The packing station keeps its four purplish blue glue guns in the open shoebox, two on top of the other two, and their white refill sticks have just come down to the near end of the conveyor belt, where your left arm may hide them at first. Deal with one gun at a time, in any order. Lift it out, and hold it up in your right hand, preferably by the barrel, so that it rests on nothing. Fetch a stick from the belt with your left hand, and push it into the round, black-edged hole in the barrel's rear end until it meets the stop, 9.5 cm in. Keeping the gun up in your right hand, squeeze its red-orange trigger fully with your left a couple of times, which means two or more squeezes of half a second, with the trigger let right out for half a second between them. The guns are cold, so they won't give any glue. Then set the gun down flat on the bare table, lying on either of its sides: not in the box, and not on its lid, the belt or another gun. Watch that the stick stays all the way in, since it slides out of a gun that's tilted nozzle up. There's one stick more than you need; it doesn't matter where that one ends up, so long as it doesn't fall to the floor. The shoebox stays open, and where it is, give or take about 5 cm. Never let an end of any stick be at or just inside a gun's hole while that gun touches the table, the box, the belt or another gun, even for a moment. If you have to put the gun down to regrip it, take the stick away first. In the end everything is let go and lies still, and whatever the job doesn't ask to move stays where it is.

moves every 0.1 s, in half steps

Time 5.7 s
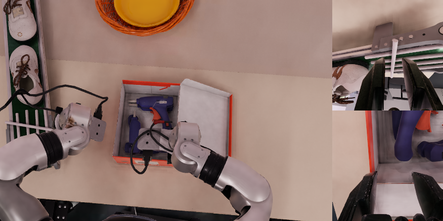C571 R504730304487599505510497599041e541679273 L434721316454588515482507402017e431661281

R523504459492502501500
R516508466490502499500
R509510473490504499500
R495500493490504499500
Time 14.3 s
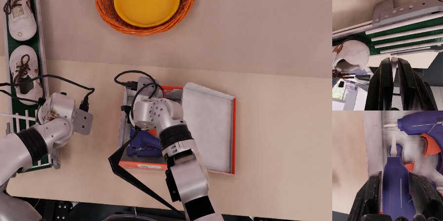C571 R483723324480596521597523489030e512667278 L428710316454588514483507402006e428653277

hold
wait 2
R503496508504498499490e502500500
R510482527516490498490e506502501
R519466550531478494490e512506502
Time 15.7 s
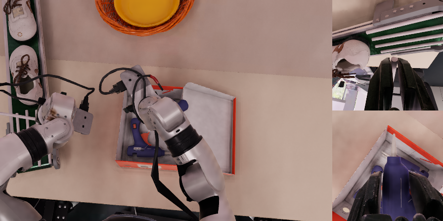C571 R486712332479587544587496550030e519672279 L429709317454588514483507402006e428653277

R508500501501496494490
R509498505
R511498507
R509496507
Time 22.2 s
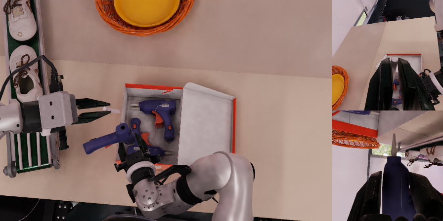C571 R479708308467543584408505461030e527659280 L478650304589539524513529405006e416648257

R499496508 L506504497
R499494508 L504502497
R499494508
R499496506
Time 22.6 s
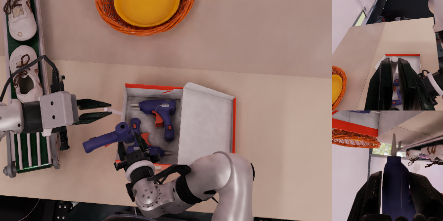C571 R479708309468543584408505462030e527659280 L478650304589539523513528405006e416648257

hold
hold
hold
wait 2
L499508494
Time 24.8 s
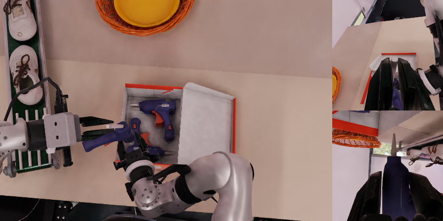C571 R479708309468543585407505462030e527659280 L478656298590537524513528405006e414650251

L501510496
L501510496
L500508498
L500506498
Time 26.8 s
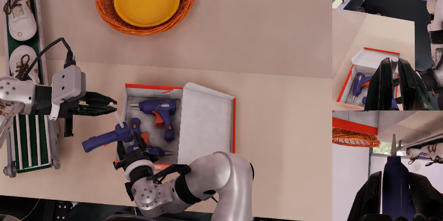C571 R479707309467542585408504462030e527659280 L479659308590542505509493401006e420648266

R504502499 L497520510
R504502499 L501530506506498499495
R502504500 L504538503508498499495
L506546501508498499495
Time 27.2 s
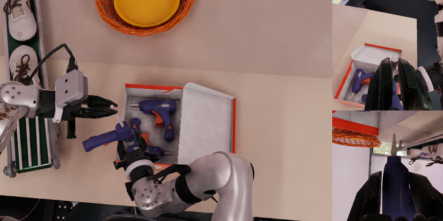C571 R479707309468542585407505463030e527659280 L478667309590543506511492401006e419650265

L506542499508500499495
L506526501508500499495
L506518501508500497495
L504516501508500497495
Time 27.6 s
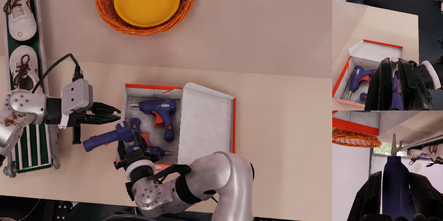C571 R479708309468542585407505463030e527659280 L479674308590543506511492401006e418652265

L504516501508500497495
L504508501508500497495
L502506502508500497495
L502506502508500497495
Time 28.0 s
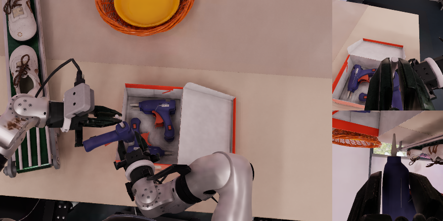C571 R479708309468542585407505463030e527659280 L479677308591542507511493401006e418653265

L502504502508500499495
L504504501508500499495
R498496500 L502506502506498499495
R498496500 L500506502
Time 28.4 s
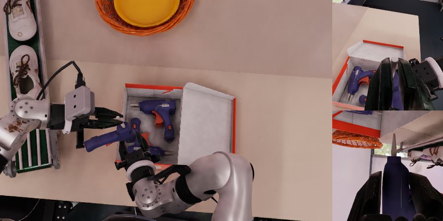C571 R480709309469543585407506463030e527659280 L479678308592540507510495401006e418654264

R498494500 L501504504
R498494500 L501504504
R498494500 L501504504
R498494500 L501504504
R498496500 L501504504
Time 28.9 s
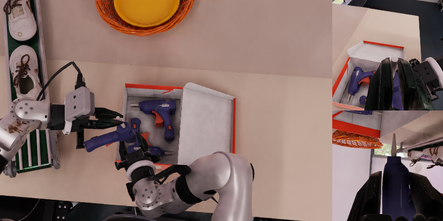C571 R480708309469543585407506463030e527659280 L480678308592539507510495401006e418654264

R498496500 L500504502
R498496500 L500504502
R498496500
R496496501
R496496501
R496498501
hold
L498504502
hold
L498504502500500502520
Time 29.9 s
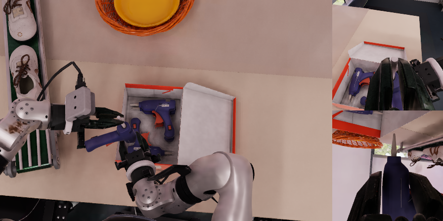C571 R479708309468542585407505463030e527659280 L480678308592539507510495401008e418654264

L498504502500500502520
R506504499 L498500502502500502514
R516524496495502491490 L501484504508500499500
R514520496495502493490 L501484504508500499500
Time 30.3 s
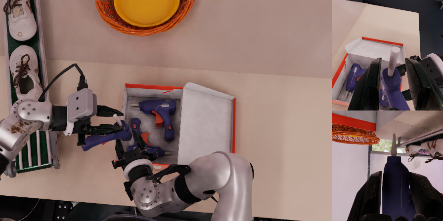C571 R478706309466540585408504462030e527658280 L480680307591542506510494401024e418654265

R510514497495502495490 L500488502
R508508499 L500494502
R506506499 L473484497
L445474495
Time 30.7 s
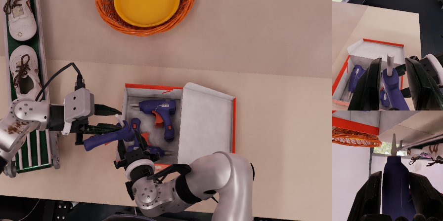C571 R479708309468542585407505463030e528658280 L477678307591541507510496401024e417654264

R525492505487508496490 L449476499512502500500
R550480510475516493490 L472486502524508501500
R566472511466522490490 L496492503533512502500
R561476504462520491490 L503496506535512504500
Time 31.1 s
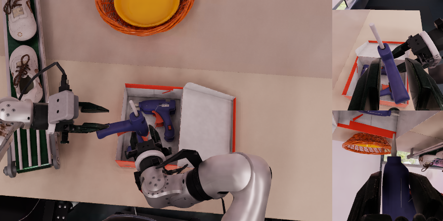C571 R489703312479554582404506472030e533650277 L473675307591540508505510401024e416653261

R558476498460518489490 L513496508535512504540
R560474498460520489490 L522496511537512503540
R560472494458520489490 L532494514537510503534
R560472494461522491490 L539494517537510503515
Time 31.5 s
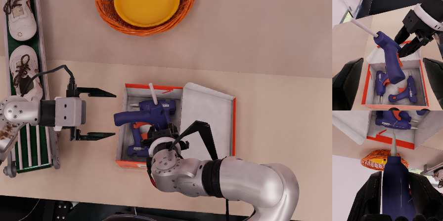C571 R500698312493572570402508483030e540639271 L477674309591540511498531405069e417654263

R559468492461522491490 L551496518535510504505
R557464490461522491490 L559494517537512503500
R553462489462520491490 L561494516534510502500
R545466488469518494490 L556496515531508502500
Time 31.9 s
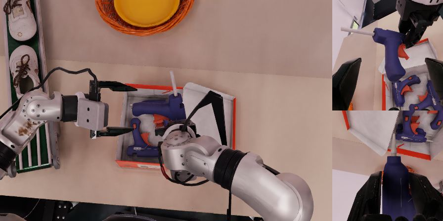C571 R510692310506585552401512492030e542633266 L487674312591539512490550414071e420655269

R539470491475516495490 L548496514524506501500
R526482495486512498490 L530498510514504500500
R518482498488510498490 L523500509512502500500
R516482498490508497490 L520500512512500500500
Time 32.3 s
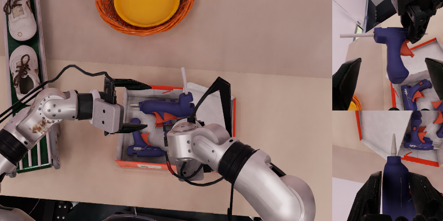C571 R514689309512590543401514497030e542632265 L493674314592538513488558419071e423655272

R518480498490508497490 L523500509512502500500
R514482496492508499490 L521500507510502499500
R512484498494508499490 L517498508510500499500
R512484498494508501490 L515498506510500499500
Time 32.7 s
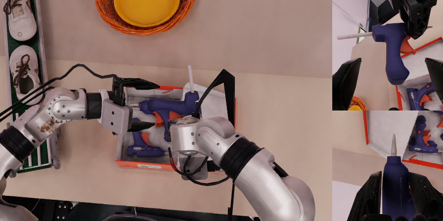C571 R517687308515592537401516500030e542631264 L497675315592537514487563423071e424656274

R512484498494506499490 L515500506508502501500
R510484499494506499490 L517500504508502501500e508512511
R506488501496506501490 L511498507e505512507
R503492504 L505496505
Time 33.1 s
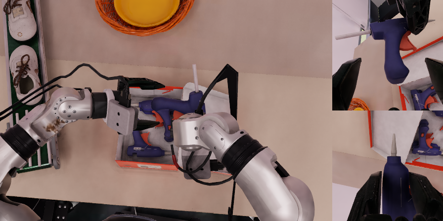C571 R519686307517593533402517501030e541631264 L499675315592537515486565426071e425657276

R501494504 L502494502
R499494504
R498496502
R499496504
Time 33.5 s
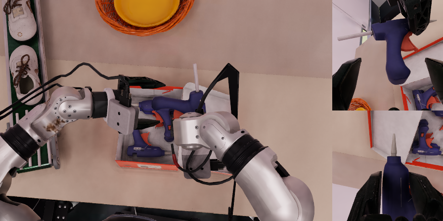C571 R519685307517593533401517502030e541631264 L499674316592536515486566426071e426657276

R499496504
R500496502
hold
hold
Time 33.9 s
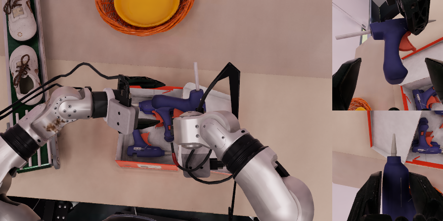C571 R519685308516593533401516503030e541631264 L499674316592536515486566426071e426657276

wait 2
L516508502
L531514504
L535516507
L527514507
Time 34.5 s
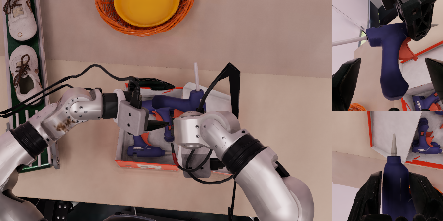C571 R519685308516593533401516503030e541631264 L504676315592536514485566426071e428658278

L519510510500496502500
L517508508
L511504507
L509504507
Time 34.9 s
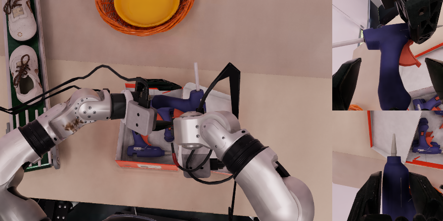C571 R519685308516593533401516503030e541631264 L507678316592537515486565425071e430659280

L511504507
L515504506502496500500
L513504506
L508502503502498502460
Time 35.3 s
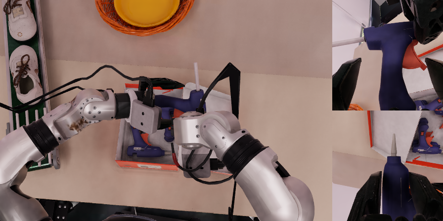C571 R519685308516593533401516503030e541631264 L509679317592537516487565425065e431659281

L506500501502500502460
L502496502502500500460
L501494504504500499461
L500496500502500500471
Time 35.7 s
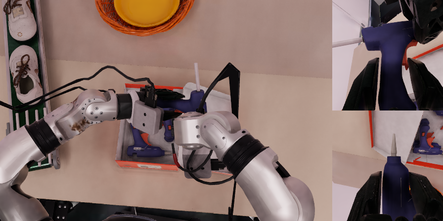C571 R519685307517593533402517502030e541631264 L509679317591537516487565425030e432659281

L500496500502500500471
L500496500502500500471
hold
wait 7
L500498500500500500540
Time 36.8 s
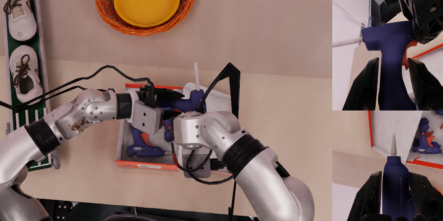C571 R519685308517593534401517503030e541631264 L509679317591537517487566426033e432659281

L500498500500500500540
L500500498500502500537
L500504498498502500517
L500504498
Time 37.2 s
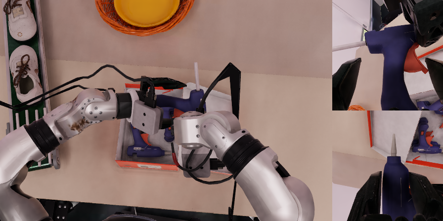C571 R519685308516593533401516503030e541631264 L509678317592536517487567427072e432659281

L500506500
L500506500
hold
hold
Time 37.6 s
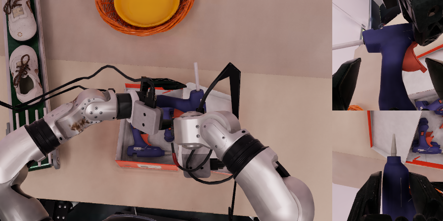C571 R519685308516593533401516503030e541631264 L509679317592537516487566426072e432659281

hold
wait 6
L500500500500498500460
L500500500500500500460
L500498500500500500460
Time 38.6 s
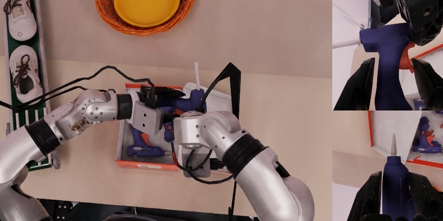C571 R519685308517593533401517503030e541631264 L509679316592537516486566426035e432659281

L500496502500498500461
L500498502500498500471
L500498502500498500471
L500498502500500500471
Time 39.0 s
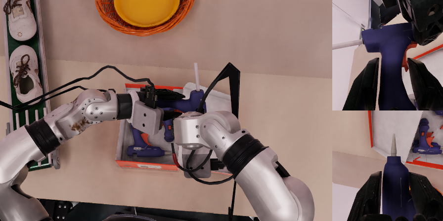C571 R519685308517593533401517502030e541631264 L509679317592537516486566426030e432659281

hold
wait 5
L500500500500500500540
L500500500500500500540
L500500498500500500537
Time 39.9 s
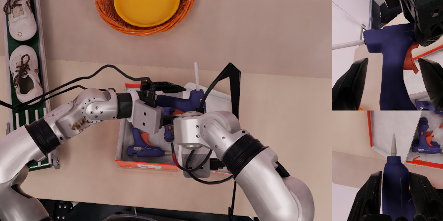C571 R519685308516593534401516503030e541631264 L510679317592537517487566426062e432659281

L500502498500500500517
hold
hold
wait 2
L475494495
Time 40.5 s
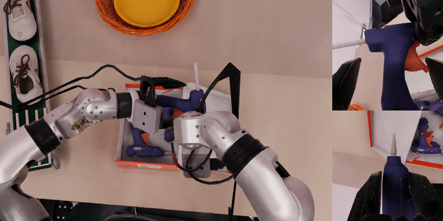C571 R519685308516593533401516503030e541631264 L509678317591537517487566426072e431659280

L452484490
L433476485
L433470479
L449478480
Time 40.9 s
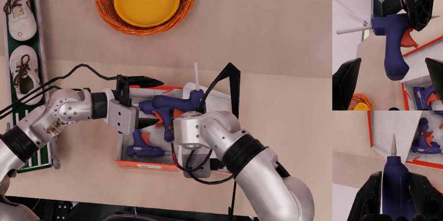C571 R519685308516593533401516503030e542631264 L497674316591537519489567426072e425657275

R519516491495514505490 L466490484504506512500
R540532483491528511490 L478504487507508525500
R557546474488540516490 L469518492511508535500
R557550470486542516490 L459534493511506539500
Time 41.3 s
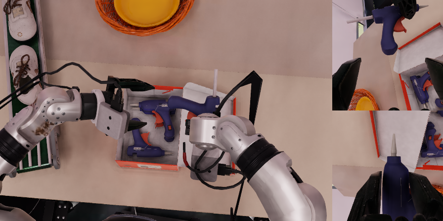C571 R526690305516595526402511518030e547633262 L492674314586548517476568430072e423655272

R554554467486542516490 L447548493511506539500
R552554465486542516490 L440556492511506541500
R550554463486542516490 L438562488511508539500
R546552464486540514490 L438566488509508537500
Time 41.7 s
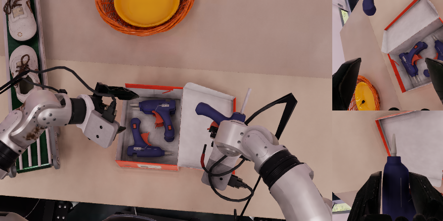C571 R536699299512598515410505542030e554637259 L481682313574564519460566436072e420654269

R531538474491528509490 L452552490506506528500
R527536474491526509490 L452552488505506526500
R528540470491528511490 L444554485506506528500
R527538472491526511490 L448552487505506524500
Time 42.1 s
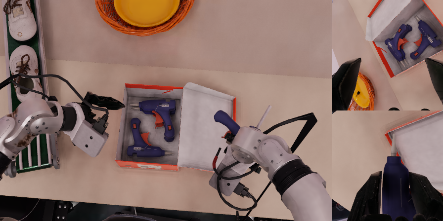C571 R542705294508599508419502558030e558640256 L472690311564574520448562441072e418654265

R524538471491526511490 L446550485505508524500
R524542471489528511490 L439550482505508526500
R522538471491528511490 L439544484505506524500
R518538471491528511490 L437544484505506524460
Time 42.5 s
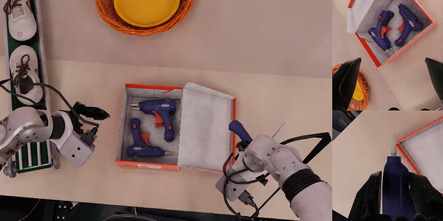C571 R546712290503600502429501570030e562643254 L463697309555581521438557446065e416654261

R520540471491530511490 L435548482505508526460
R516540470491526511490 L437544484505504524460
R512540472491528511490 L437546482505506524478
R510540470491530511490 L431548479505506526490
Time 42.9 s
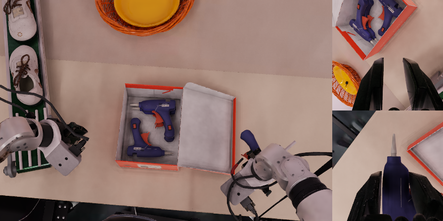C571 R550719285497600497442501581030e564646252 L452703307545586524429551451018e415654257

R507538473491528509490 L437546478505506524500
R498538472493530511490 L433544479505506526500
R492540471491532511490e511522491 L430548477505508526500
R488536471491528511490 L437544478503508524500
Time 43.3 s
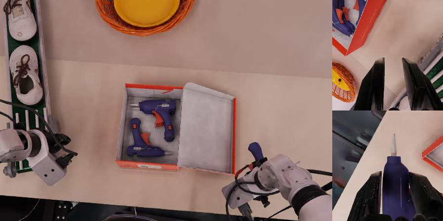C571 R550726279491599492458504591030e565649251 L441709304534590527421543457018e414653253

R485534478493528511490 L432542477503506526500
R482532484496532513490 L426540473506506528500
R485532480493528511490 L432536475505504524500
R486532484494530513490 L434534470503508526500
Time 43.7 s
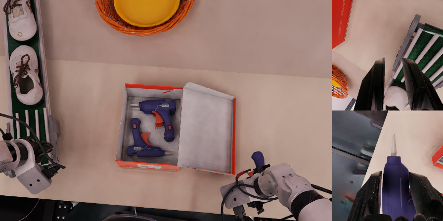C571 R549731276483598492474504597030e566652251 L430713301523592531414534462018e413652249

R488534485492532513490 L429534467504510528500
R491528489491528511490 L440530470503508526500
R494534497495516511490 L444528473503508526500
R496540499496506513490 L450528476505506524500
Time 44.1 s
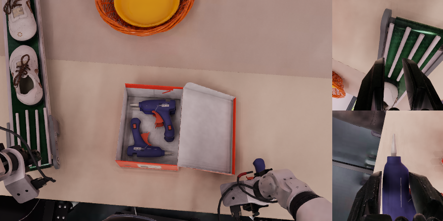C571 R548737275476597490487507599030e566656252 L421716298512593535408524468018e413651245

R494544499498502514490 L448528475503506524500
R497522504501502510490 L465520480500504516500e505486493
R496516503501500508490 L471520482500504516500e505486495
R496516501499500506490 L474512489506506517500
